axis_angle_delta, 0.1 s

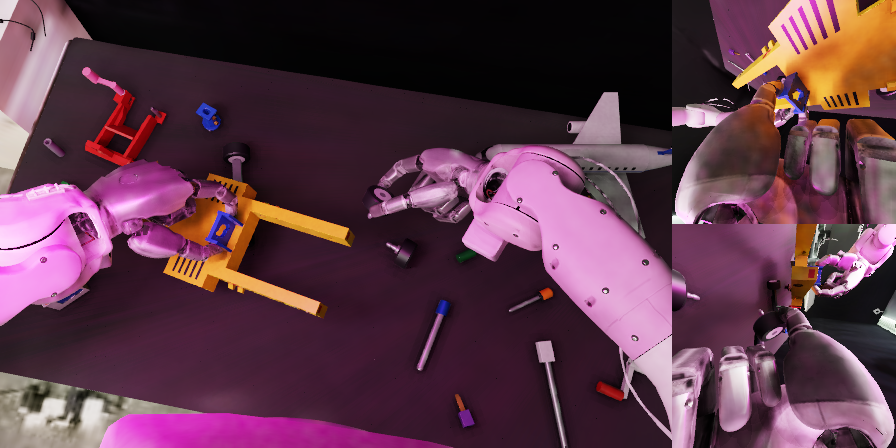R 471 -24 123, -42 75 -51, -72 6 69, 43, tips -51 -71 200, -49 -125 200, -26 -78 97, -6 -81 91, 13 -87 80. L 387 184 156, -7 -51 -86, 99 -10 -2, 42, tips -52 73 194, -54 126 195, -28 80 95, -9 83 91, 11 89 80. Camera 220 2 802, 30 5 -95, 16 -99 0

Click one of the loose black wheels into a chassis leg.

right position: -2.5 -0.8 0.7; rotation: 0.42 0.90 -0.11 14.4; gripper: 0.0; index: 0.0 -0.1 0.0
left position: 0.2 -1.7 -1.0; rotation: 0.31 -0.77 -0.56 14.3; gripper: 0.0; thumb: 0.0 -0.1 0.0; index: 0.0 0.1 0.0
